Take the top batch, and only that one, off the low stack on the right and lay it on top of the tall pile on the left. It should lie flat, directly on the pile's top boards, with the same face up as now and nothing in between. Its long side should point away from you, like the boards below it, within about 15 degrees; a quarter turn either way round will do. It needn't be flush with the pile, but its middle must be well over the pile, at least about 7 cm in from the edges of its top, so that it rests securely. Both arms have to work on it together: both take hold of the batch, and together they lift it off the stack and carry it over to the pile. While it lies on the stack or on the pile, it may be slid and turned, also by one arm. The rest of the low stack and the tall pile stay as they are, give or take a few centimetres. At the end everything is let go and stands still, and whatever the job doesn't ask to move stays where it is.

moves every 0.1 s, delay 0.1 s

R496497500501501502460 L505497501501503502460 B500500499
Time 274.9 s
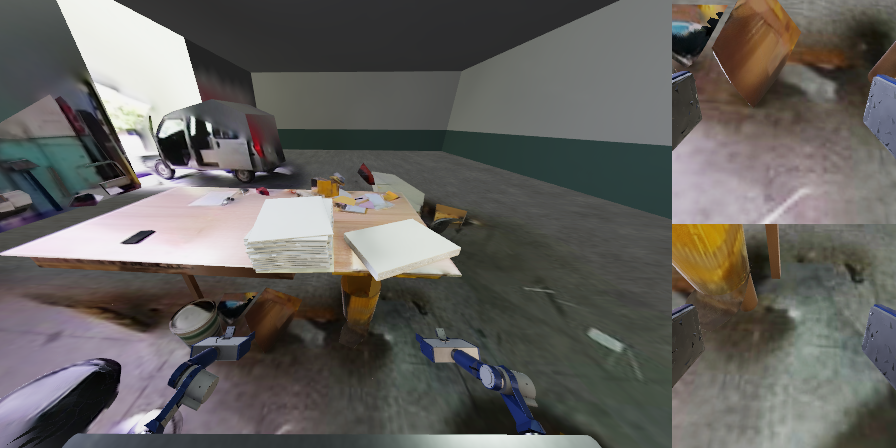C528 R591693368498568573600502501086e595640238 L401692367501569573600499501086e395640238 E500528

R495496498502503503460 L514490504503506503460
R487490497504505507482 L523484506505511506482
R480485496505506510495 L531478508506515509495
R474480496507508514500 L539473509508519512500
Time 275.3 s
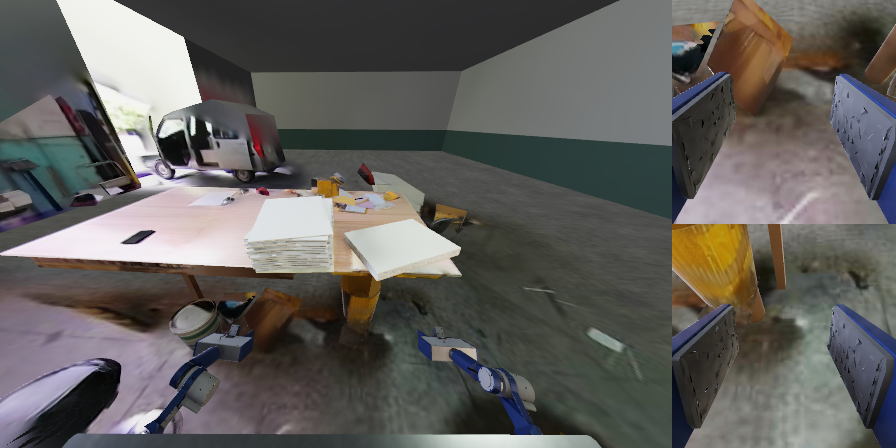C528 R587689368496564577600509497047e591640236 L407688368504566575599506489049e392640238 E500528

R470477495508509516500 L544469510510522514500
R469476494508508517500 L546468510511523515500
R469475495507508518500 L545468511511522515500
R469476495507507519500 L545468510512521515500
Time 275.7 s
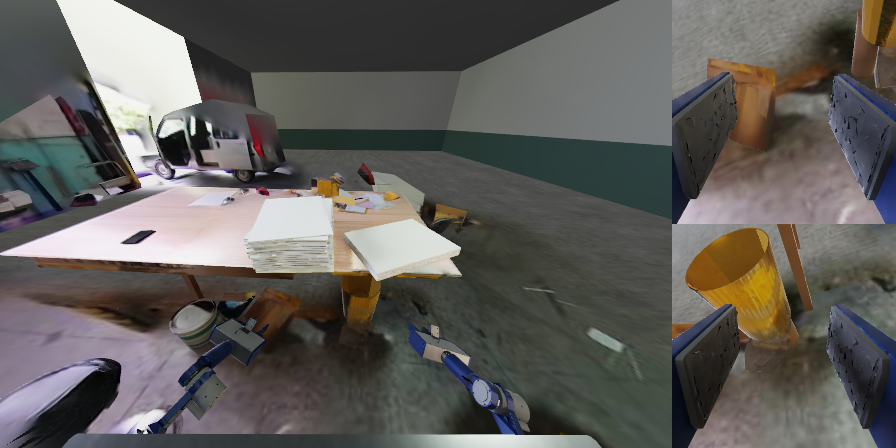C528 R574677367492552585593534488046e581639228 L423677371515558580587531461048e386639242 E500528

R468476495507506519500 L546466510513521515500
R468476495506505519500 L546467510513521514500
R468475495506505520500 L546466510514521514500
R469476495506504521500 L546466510515520514500
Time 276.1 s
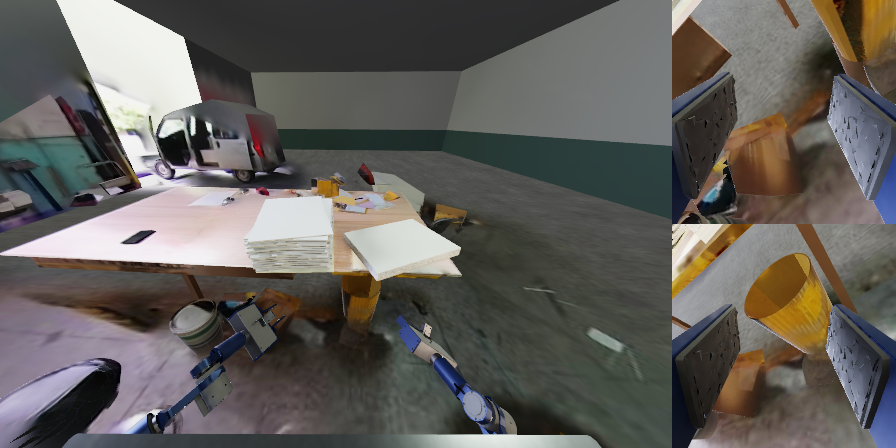C528 R560665365486539591578561486046e573637222 L442665375529548583562557446048e381637250 E500528

R469476495506503521500 L545467510515519514500
R468476496505502521500 L546466509516518513500
R468477496505502521500 L546466509517518513500
R468476496505501521500 L546466508517517513500
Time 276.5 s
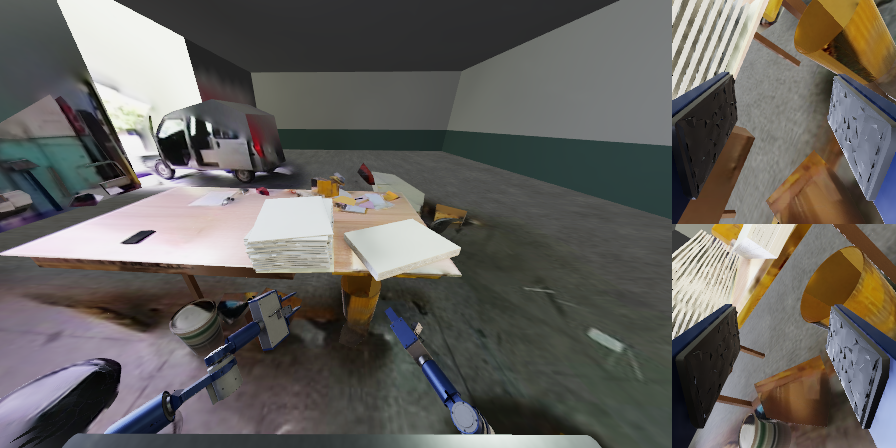C528 R546653364479524595553584490046e572636219 L459653379542537582531579448048e378633262 E500528

R468476495504500521500 L546465508518517512500
R468476496504499522500 L546465508518517511500
R468475497504499522500 L546466508519516511500
R473479497503498518500 L541469507517513510500
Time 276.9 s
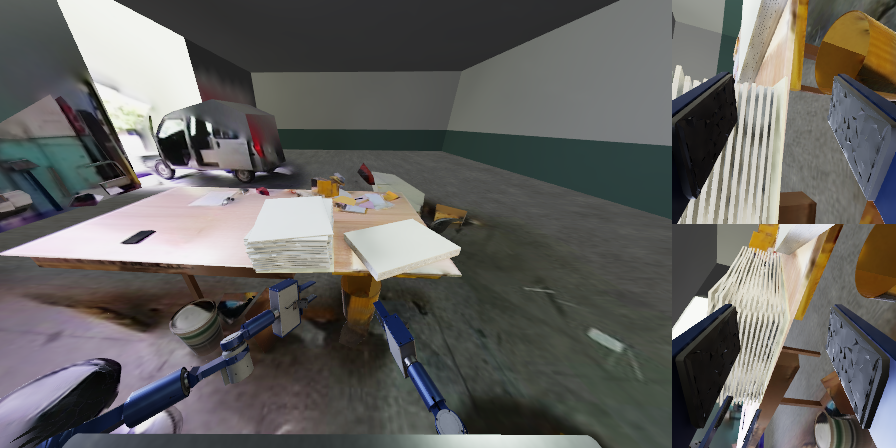C528 R531642362473509596522597497046e578637220 L477641383556527579503594466048e379628274 E500528

R476482497502498516500 L537472505515511508500
R484489498502498511500 L527479503511508505500e513497511
R490493499501498506500 L519485501507505502500
R496498500e502500503 L511491500503503500500
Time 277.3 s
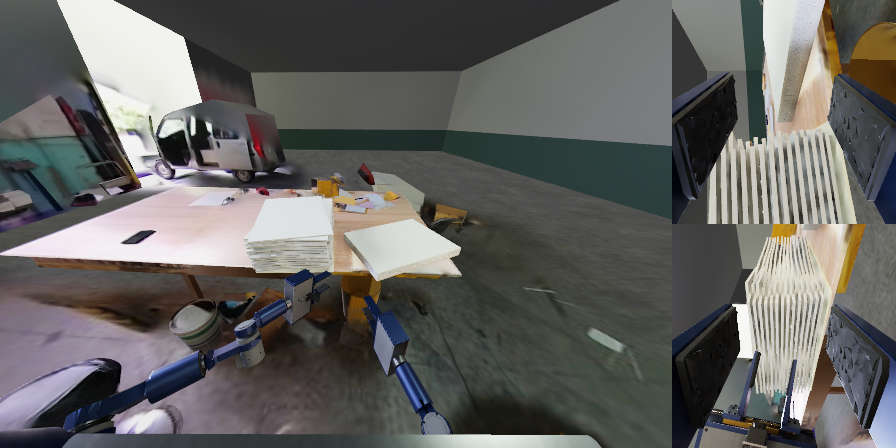C528 R522634361469500595501600500046e586638226 L489632385564519575488598485048e383625282 E500528

L506494499
R501503500 L504494498
R501502500 L504495498
R500502500 L505496498
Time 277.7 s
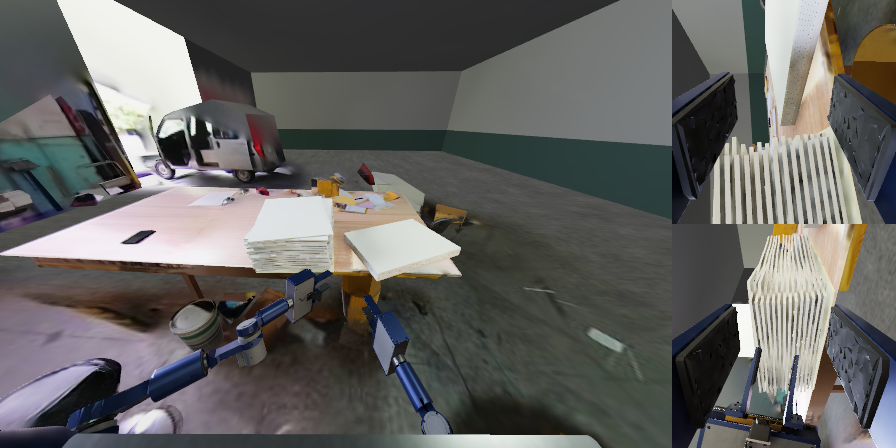C528 R522634361469500595500600500046e587639227 L490632385565518574488598486048e384625282 E500528

L505495498
L503497499
L502498500
hold
hold
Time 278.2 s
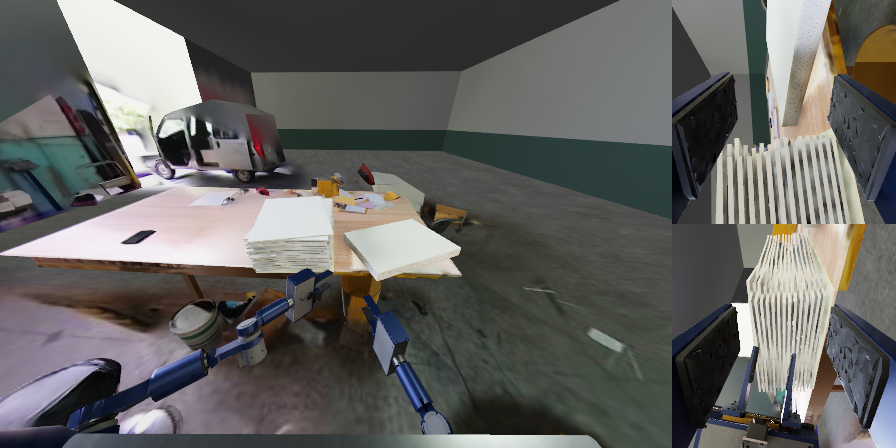C528 R522634361469500595500600500046e587639227 L490631385565518574488598487048e384625283 E500528

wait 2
B502496500
B505491500
B507487500
B509484500
B510483500
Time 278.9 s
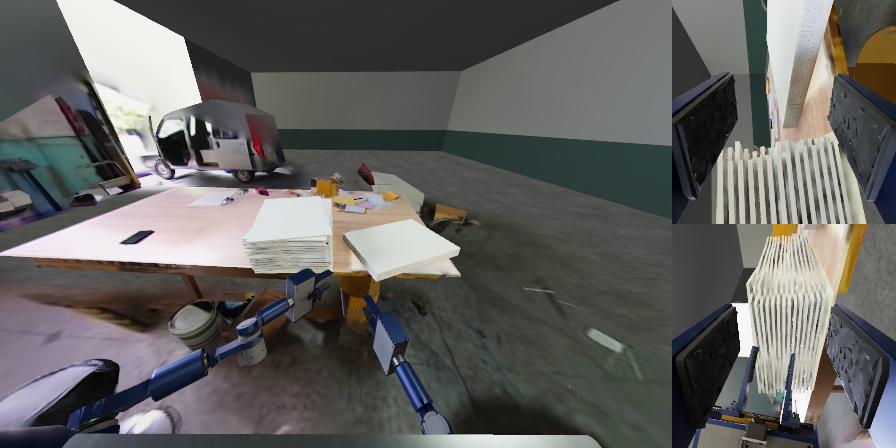C528 R526634360469500595500600500046e591638227 L495630385565518574488598487047e388625283 E500528

B510483500
B510483500
B510484500
B510484500
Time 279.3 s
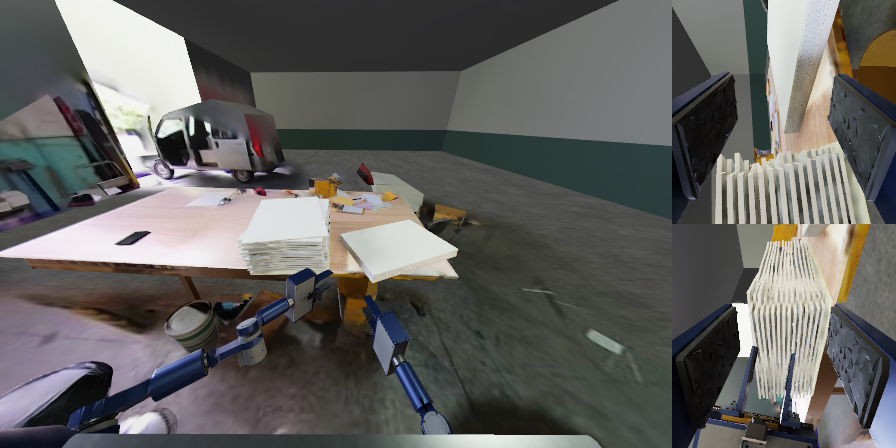C529 R525634361469500595500600500046e590638227 L494630385565518574488598487047e387625282 E500528

B510484499
B510483500
B510483500
B510483500
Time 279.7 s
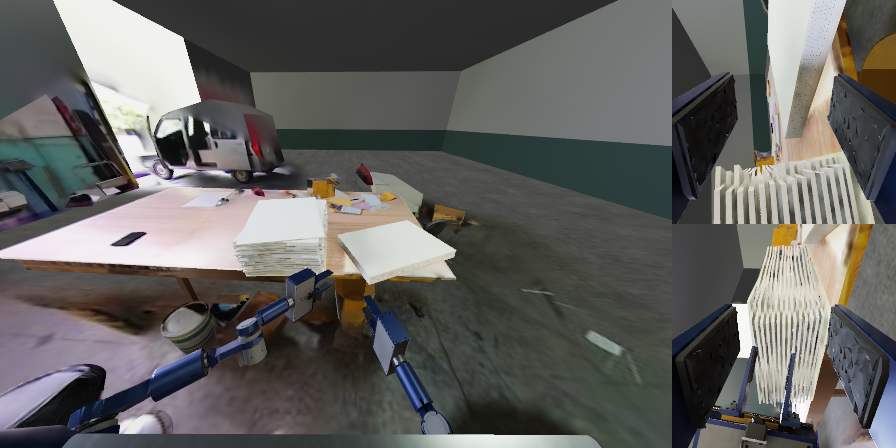C528 R530637362468500595500600500046e596641230 L498633387564518575488598487047e393628283 E500528

B510483500
B510483500
B510483500
B510483500
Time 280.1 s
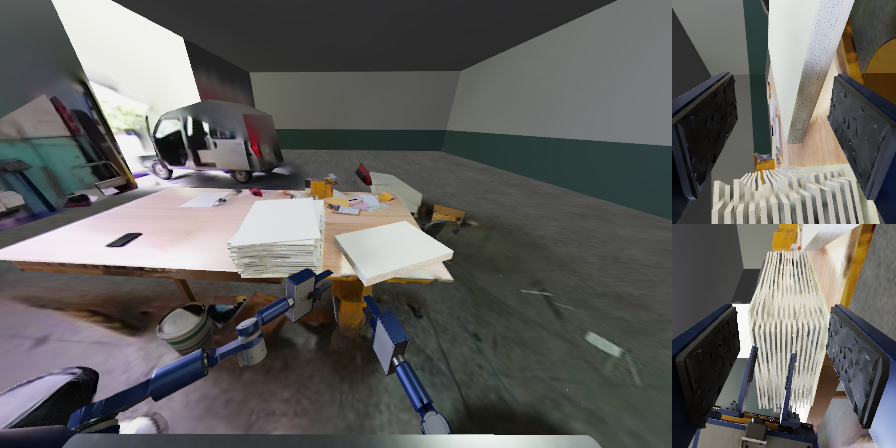C528 R520632358469500595500600500046e584636224 L489629382565518574488598487047e382623280 E500528

B510483500
B510484500
B510484500
B510484500
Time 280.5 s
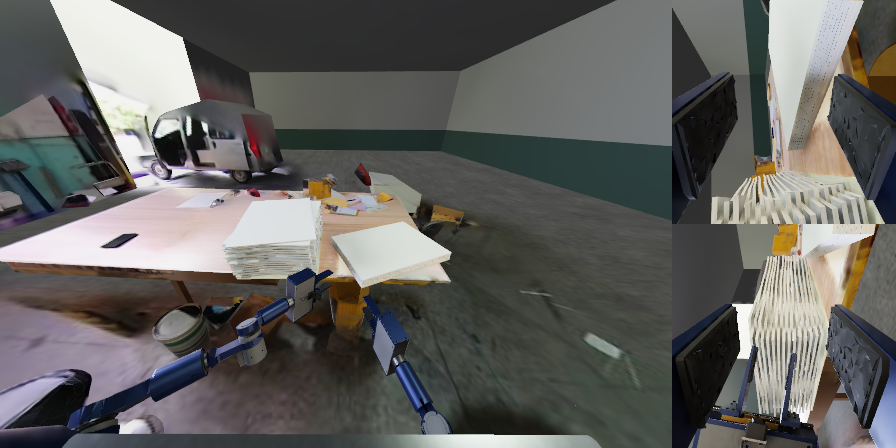C528 R527635360469500595500600500046e592639226 L496631385565518574488598487047e389625283 E500528

B510483500
B510483500
B510483500
B510483500
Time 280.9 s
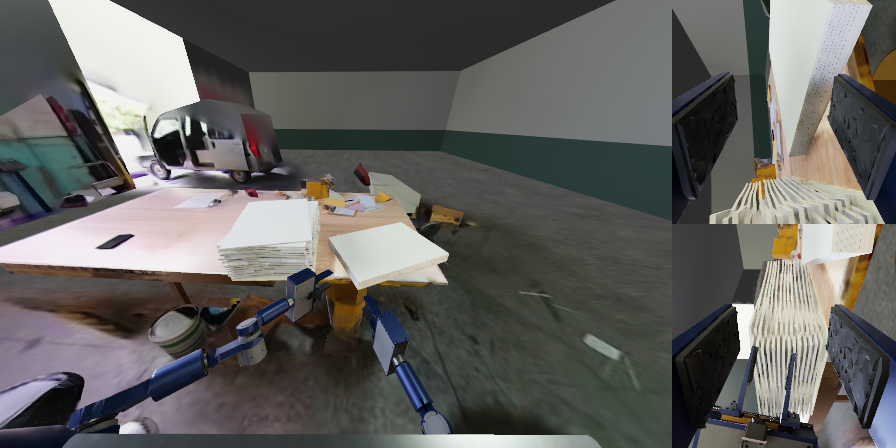C528 R527634359469500595500600500046e592638225 L496630384565518574488598487047e389625282 E500528

B510483500
B510483500
B510483500
B510483500
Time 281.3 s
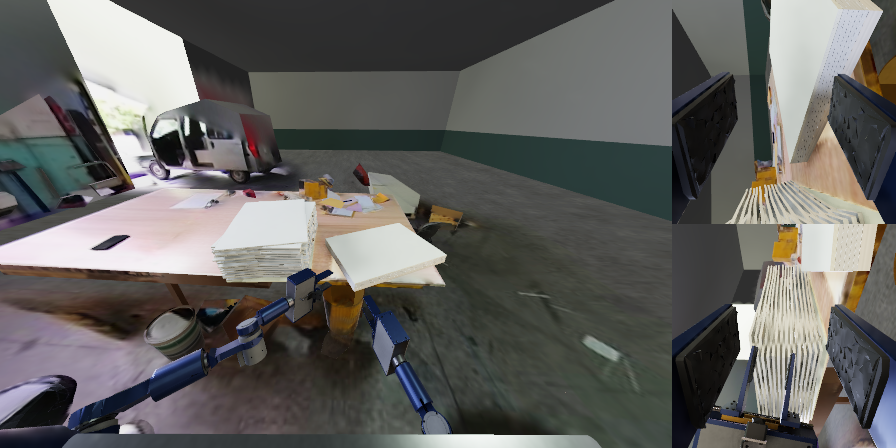C529 R528633362469500595500600500046e592637228 L496630387565518574488598487047e389624285 E500528

B510483500
B510484500
B510484500
B510484500
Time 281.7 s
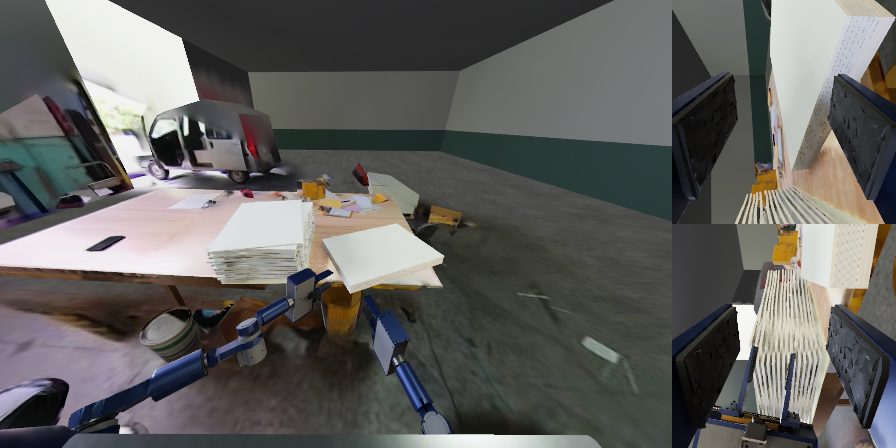C529 R527634359469500595500600500046e591638225 L495630384565518574488598487047e389625282 E500528

B510483500
B510483500
B511483500
B511483500
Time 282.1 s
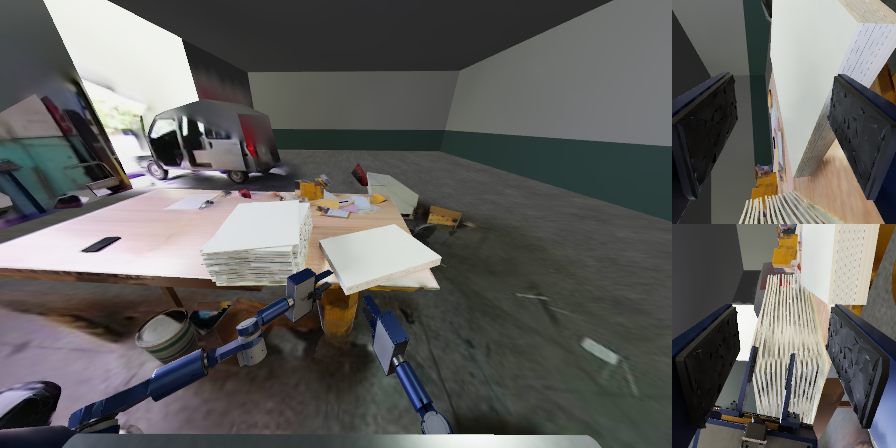C528 R529636361469500595500600500046e594641227 L498633386565518574488598487047e391627283 E500528

B510483500
B510483500
B510483500
B510483500
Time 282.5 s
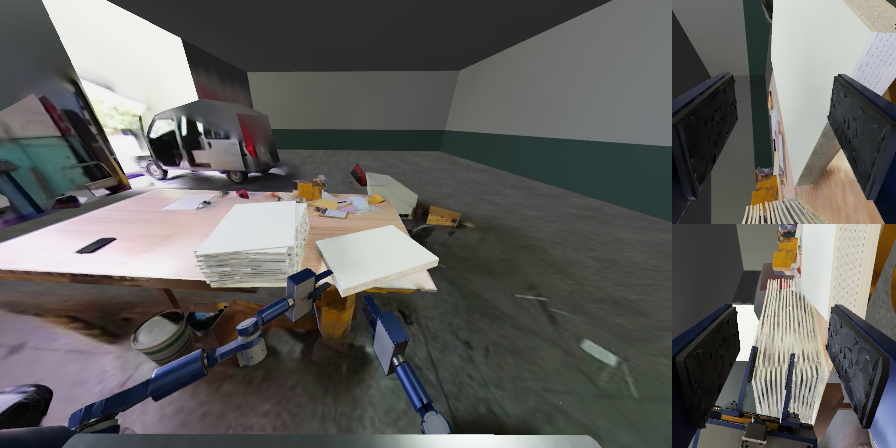C528 R528629356469500595500600500046e593633222 L496625380565518574488598487047e390620278 E500528

B510483500
B510484500
B508488500
B505492500
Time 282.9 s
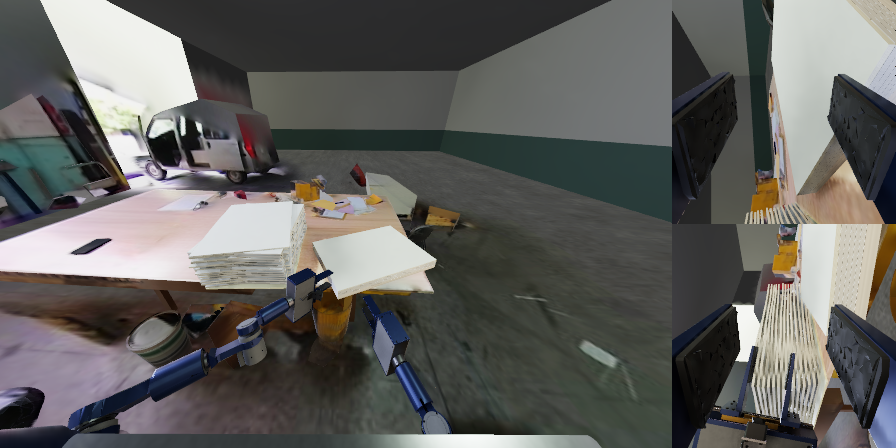C528 R524636357470500595500600500046e586640223 L492632383566518573488598487047e384627281 E500528

hold
hold
hold
hold
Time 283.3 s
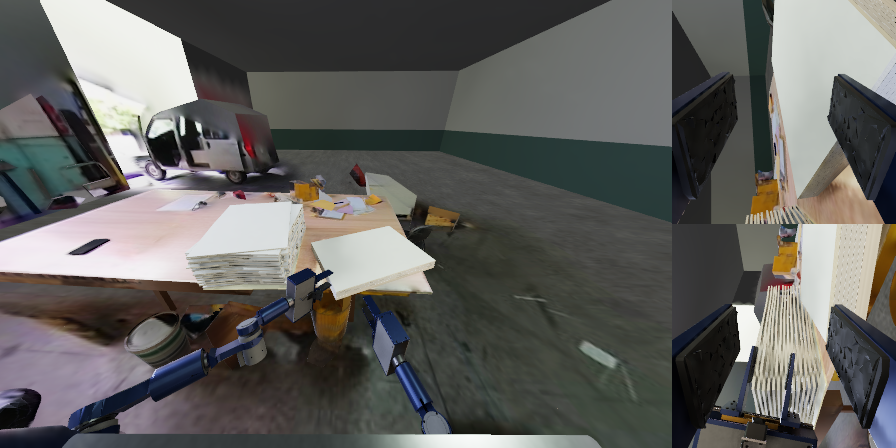C528 R528631357469500595500600500046e592636224 L496628382565518574488598487047e390622279 E500528

hold
R499504502 L499504501
R498508504 L499508502
R495514507 L499513505501501500500
R493519509 L499517507501502500500
R494517509 L500517507
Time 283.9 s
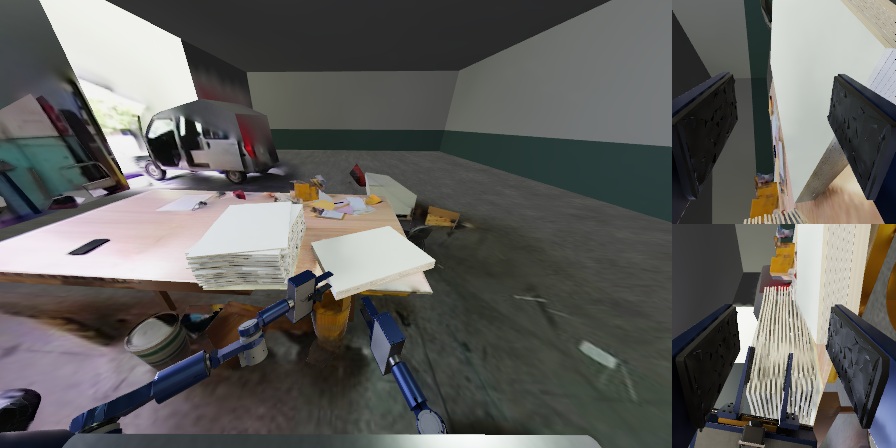C528 R526636359469500595499600500046e594636228 L497631383567517573488599488047e392624278 E500528

R495514509 L501516506501501500500
R497508505 L503510504
R499502502 L504505503
L503501502
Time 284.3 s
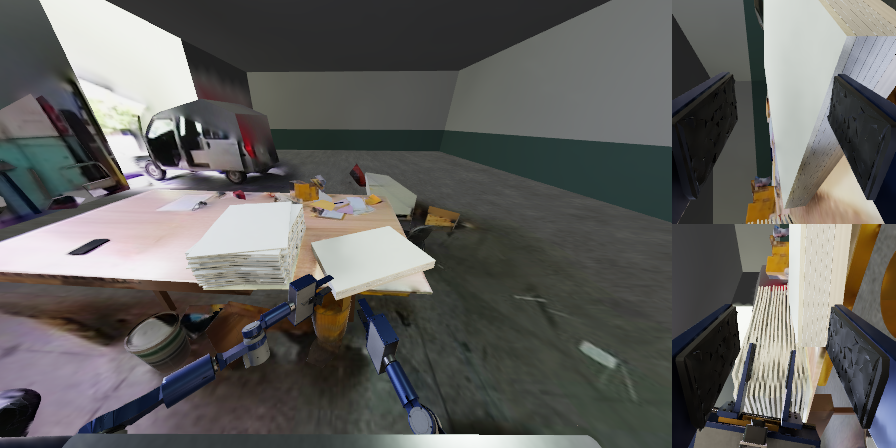C528 R525641362469500595500600500046e596636234 L497637385568517572488599489047e396626276 E500528

hold
hold
hold
L501501500
L502501501
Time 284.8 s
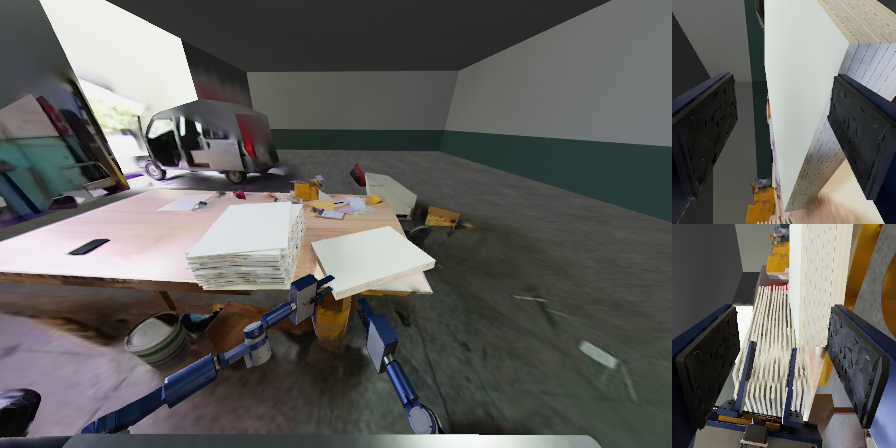C528 R525641362469500595500600500046e596636234 L498638385568516572488599489047e397626276 E500528

L504501502e502498504
L505502502
L507501502
L509501501
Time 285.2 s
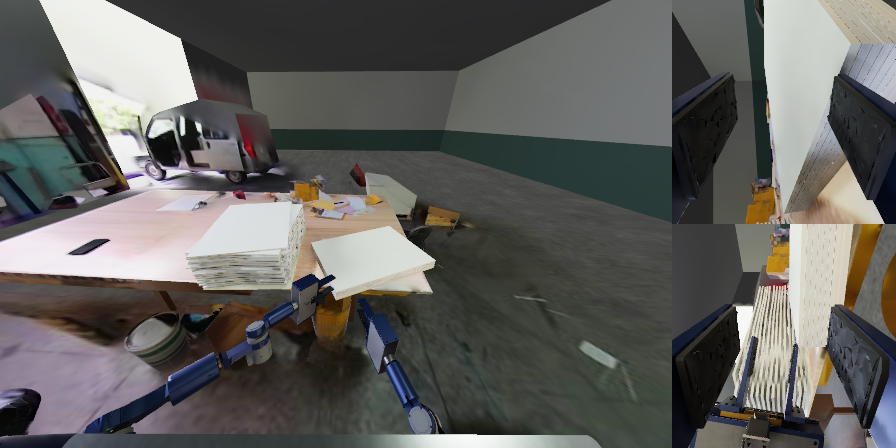C528 R525641362469500595500600500046e596636234 L499638386567517572488599489047e398626277 E500528

L508502501
L507502501
L504502500
hold
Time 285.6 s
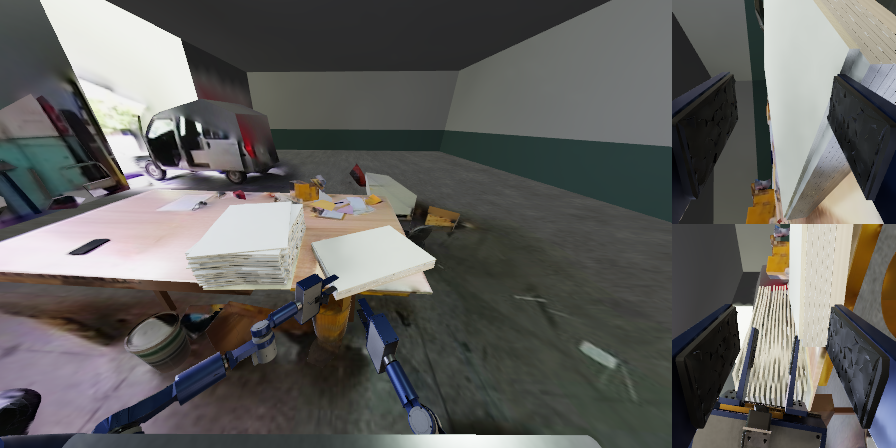C528 R525641362469500595500600500046e596636235 L502638387567516572488599489047e402626277 E500528

hold
hold
R501501501 L503500500e499497504
R503501501500501500500 L505500501e502498504
R506501503 L510500502
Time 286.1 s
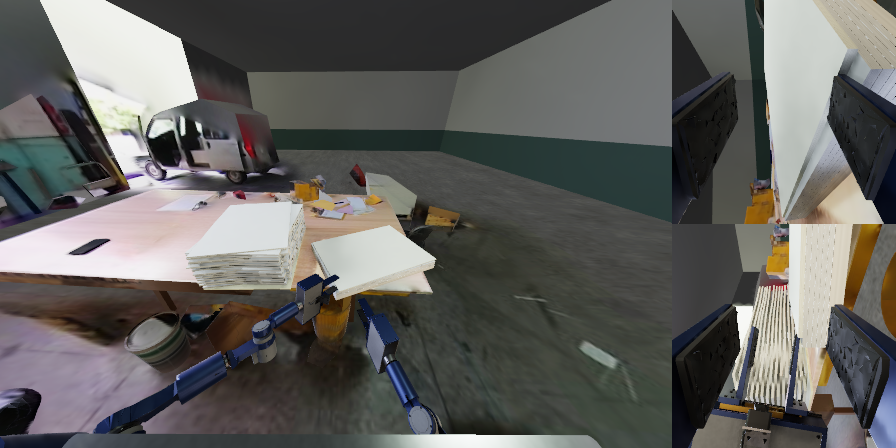C528 R525641362470500595500600500046e597636235 L503639387567516572488599489047e403626277 E500528

R508502505500502500500 L514500502
R510503506 L517500502
R510502507500502500500 L518500502
R511502507 L518500502
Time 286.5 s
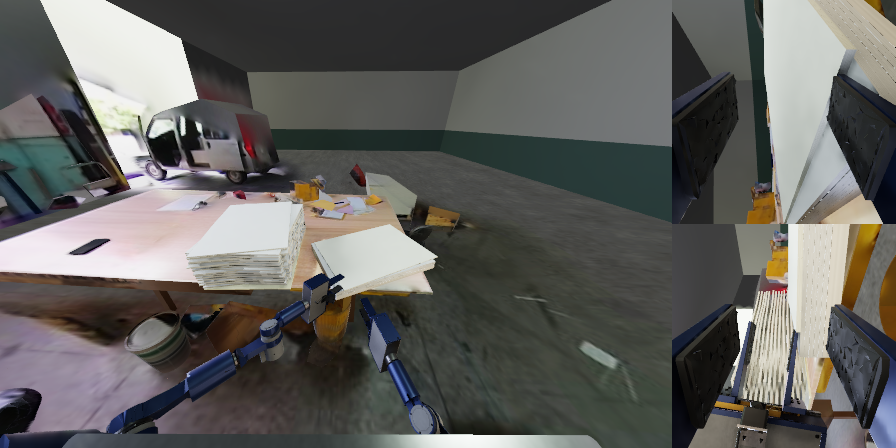C528 R528642364471500596500600500046e598636235 L509639388567516572488599489047e408626278 E500528

R511503506500501500500 L518500502
R511503507500502500500 L518499502
R510503507 L519500502
R510502506500502500500 L519500502
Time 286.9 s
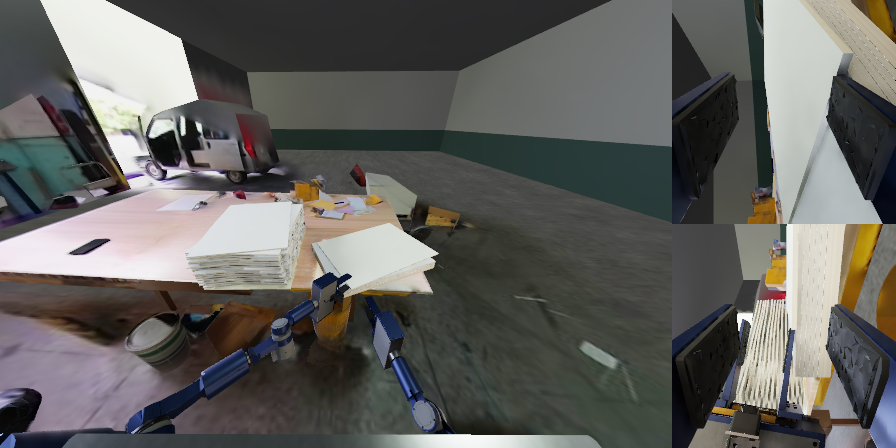C528 R532643367474500596500600500046e599636237 L516639389567516572488599489046e416625279 E500528

R511502506 L519500502
R511503507500502500500 L518500502
R511503507 L518500502
R510503506500502500500 L518499502500500501500
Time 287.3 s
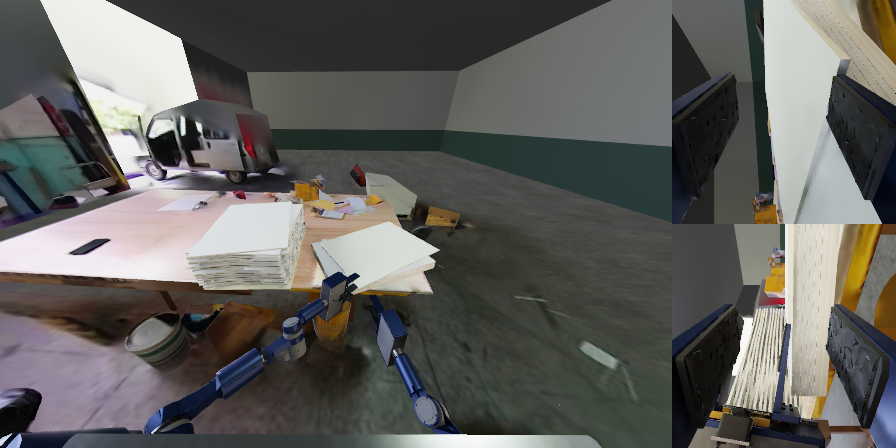C528 R537644369476500597500600500046e601636239 L524639390567516572488599489046e426624278 E500528

R510502507 L519499502
R510502506500502500500 L517500502
R510502506 L517500502
R507502504 L512500501
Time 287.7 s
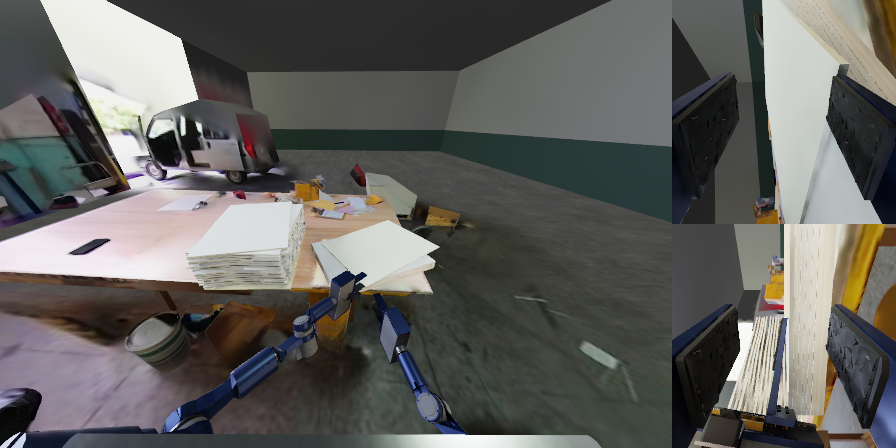C528 R541645372479500598500600500046e602636240 L531639391567517572487599489046e435621277 E500528

R504501503 L508499500
R500500507500502500500 L499499494
R498500512500504500500 L491499488
R494499519501505500500 L480504480500500500500
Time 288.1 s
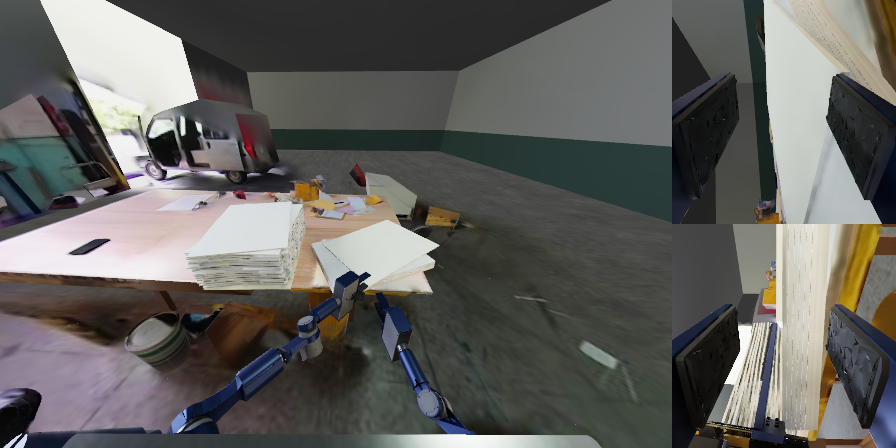C528 R543647375481500598500600500046e601636242 L533638389567517572487599490046e437621276 E500528

R492499524501506500500 L473505474501500499500
R493498524500506500500 L470511476503500497500e486524461
R494498521500505500500 L470514480505500495500e509520448
R495499518500505501500 L471516481505500493500
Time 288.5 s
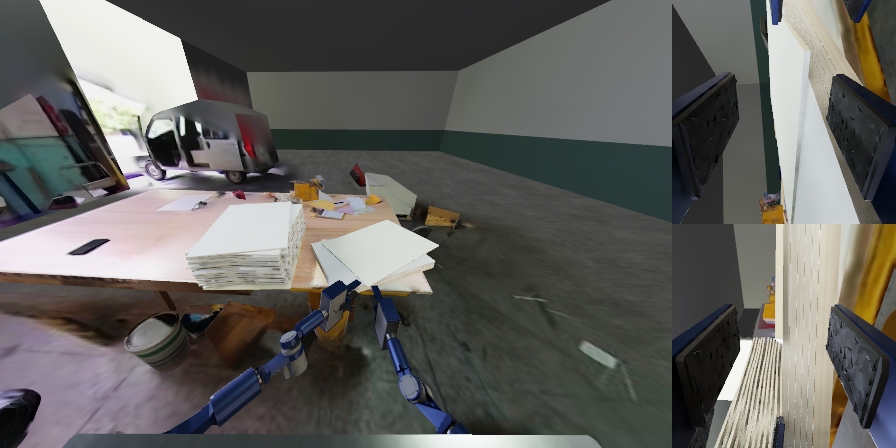C528 R540647384489500599501600500046e590635249 L522640380568512572490599494046e426630267 E500528

R495499517500505500500 L472515481506500494500
R496499513500503500500 L480511486504499495500
R497499509 L487507491502500496500
R498499504 L494503495
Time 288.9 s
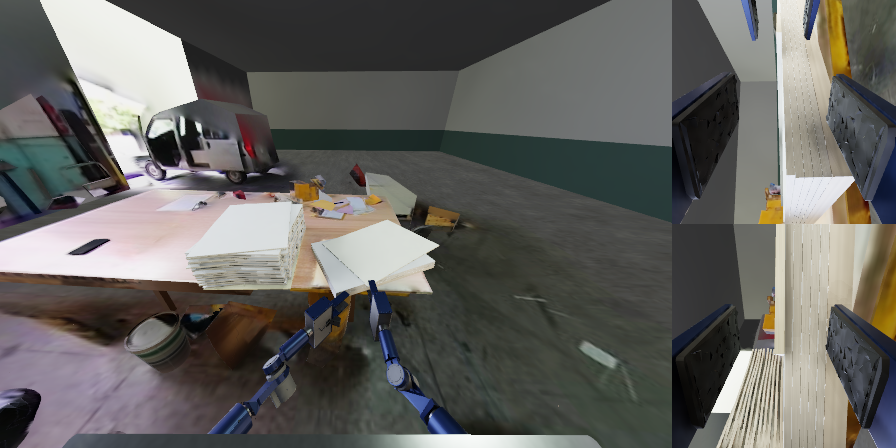C528 R539646390494500600501600500046e584633254 L512646373569501573497600501046e431633252 E500528

Re495499500 L498502499
hold
hold
hold
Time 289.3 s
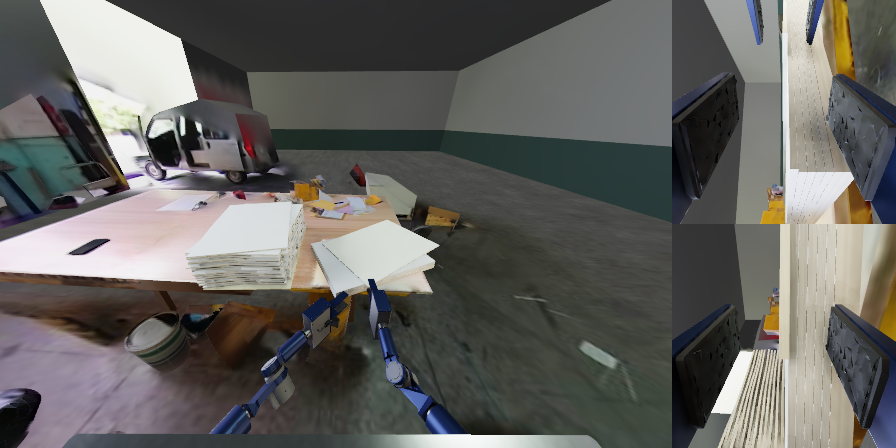C528 R539646391495500600501600501046e582633255 L511646373569500573499600502046e432633251 E500528

hold
R499500503500501500460
R498500506500501500460
R499500504500500500477
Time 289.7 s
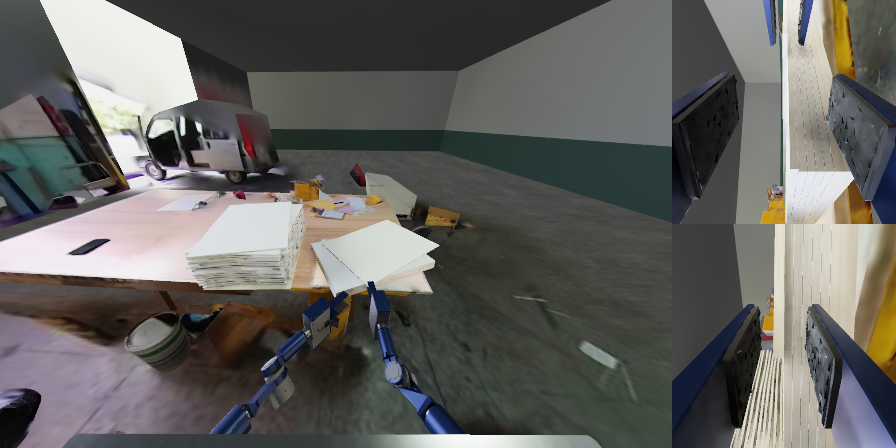C528 R538646392495500600501600500015e582633255 L511646373569500573499600502046e432633251 E500528

R500500501500500500493
R500500500500500500495
R500500500500500500495
R502500496500499500495
R502500491500497500495
